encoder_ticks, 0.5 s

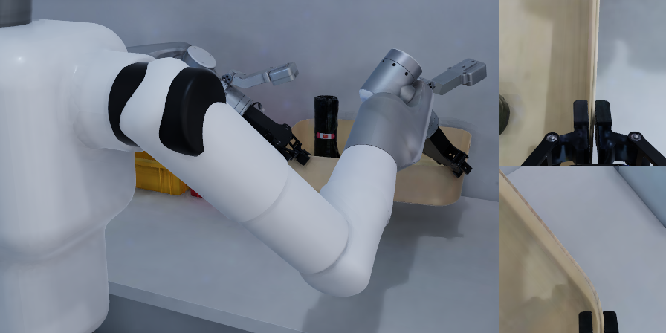R joints 39 24 -8 -84 77 56 -70, 616 -391 152, 64 -31 -70, -49 -87 -5, 6. L joints -69 11 68 -62 -35 28 -41, 559 -129 148, 22 -79 -57, -97 -21 -9, 4. Camera -533 -595 588, 82 44 -36, 47 -88 0
2491,2317,1962,1098,2930,2686,1253,6,1268,2176,2820,1345,1654,2363,1577,4

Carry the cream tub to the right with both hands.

2447,2385,1996,1074,2978,2662,1237,0,1230,2057,2844,1499,1667,2300,1521,0
